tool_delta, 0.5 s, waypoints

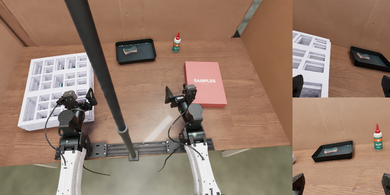R 139 670 410, -27 0 96, 94 21 26, 93. L -311 675 388, -2 3 100, 96 -28 3, 93. Camera 873, -1 88 47, 100 1 0

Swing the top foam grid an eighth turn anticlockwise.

R497491520495479500441 L506464511506480502442
